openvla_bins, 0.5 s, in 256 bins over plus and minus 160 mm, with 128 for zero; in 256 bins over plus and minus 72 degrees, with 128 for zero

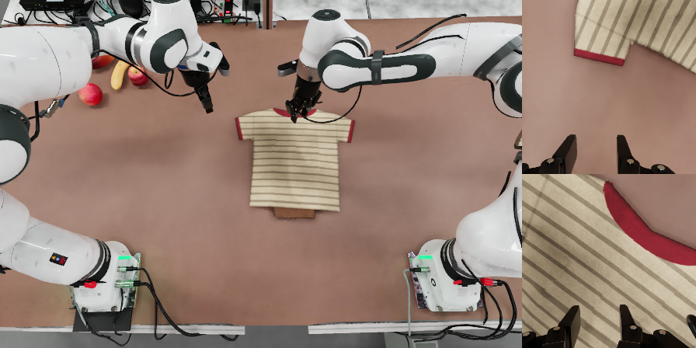R 130 -196 1067, -10 57 81, 82 -42 39, 40. L -172 -219 991, 8 47 88, 40 79 -46, 39. Camera 1036, -2 -36 -93

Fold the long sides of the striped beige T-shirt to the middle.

37 166 122 142 154 163 114 59 185 74 133 116 113 113
